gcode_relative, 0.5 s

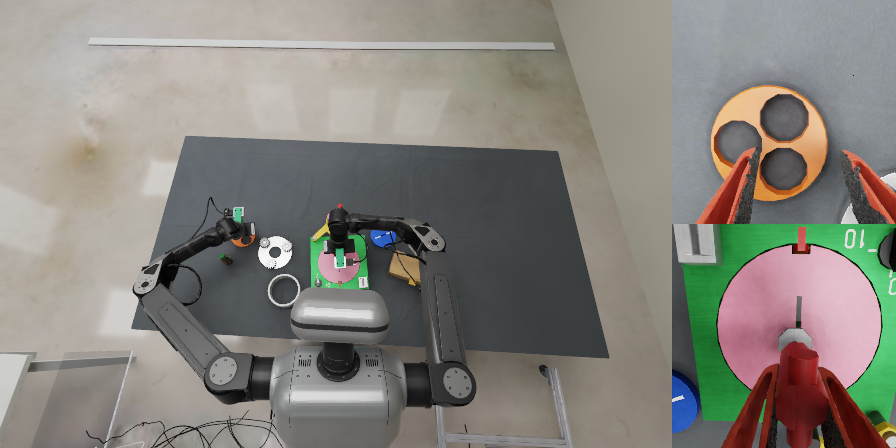R 390 5 129, -19 -1 -98, -8 100 0, 22. L 498 389 59, 35 5 -94, 11 -99 -1, 50. Camera 78 5 1225, 37 1 -93, 3 -100 0

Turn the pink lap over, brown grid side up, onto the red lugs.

T1 G91 G1 X0.2 Y-0.9 Z-0.2 A0.0 B0.0 C0.0 S0.5
T2 G91 G1 X0.0 Y0.0 Z0.0 A0.0 B0.0 C0.0 S50.1
